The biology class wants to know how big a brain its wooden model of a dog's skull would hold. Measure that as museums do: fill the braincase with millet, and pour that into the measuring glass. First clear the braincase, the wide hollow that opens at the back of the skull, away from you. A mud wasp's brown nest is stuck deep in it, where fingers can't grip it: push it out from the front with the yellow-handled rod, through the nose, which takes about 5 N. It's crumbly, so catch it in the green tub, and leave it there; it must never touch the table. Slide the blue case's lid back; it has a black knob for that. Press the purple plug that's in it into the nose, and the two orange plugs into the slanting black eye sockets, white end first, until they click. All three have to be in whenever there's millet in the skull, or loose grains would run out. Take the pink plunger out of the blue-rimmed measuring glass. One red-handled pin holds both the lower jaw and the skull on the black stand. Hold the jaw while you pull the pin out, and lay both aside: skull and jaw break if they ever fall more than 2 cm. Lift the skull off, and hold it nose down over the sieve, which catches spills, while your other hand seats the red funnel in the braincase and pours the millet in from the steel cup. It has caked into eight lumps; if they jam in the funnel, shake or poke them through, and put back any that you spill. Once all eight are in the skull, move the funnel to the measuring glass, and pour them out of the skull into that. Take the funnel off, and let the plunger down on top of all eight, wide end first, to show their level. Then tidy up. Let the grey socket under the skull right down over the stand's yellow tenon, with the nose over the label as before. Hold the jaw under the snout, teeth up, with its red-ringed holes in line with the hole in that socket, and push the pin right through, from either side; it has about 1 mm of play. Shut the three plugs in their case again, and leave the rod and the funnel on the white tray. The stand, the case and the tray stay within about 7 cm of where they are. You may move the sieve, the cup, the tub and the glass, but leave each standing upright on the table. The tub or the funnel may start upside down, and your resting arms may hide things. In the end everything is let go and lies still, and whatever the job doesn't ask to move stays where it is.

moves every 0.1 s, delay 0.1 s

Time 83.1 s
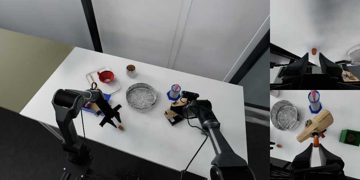C554 R565687344497595532596511476017 L476724342546581463561502579033

R499499510 L507512495
R499499510 L505510496
R499501512 L504508497
R499503514 L504507497
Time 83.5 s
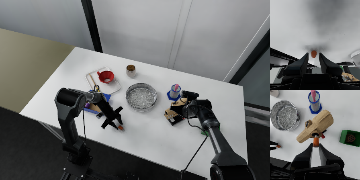C554 R565687345497595532596512476017 L478727341546581463560502580033

R500503513 L503505498
R500505514 L502504498
R500507515 L501503499
R500507514 L500502499
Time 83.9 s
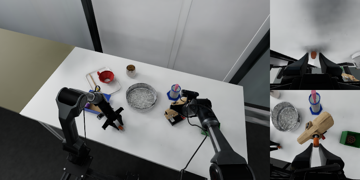C554 R565687347496594533596512477017 L479728341546581463560502580033

R500506510 L500502499
R500502505 L500502499
R500503505
R500503505
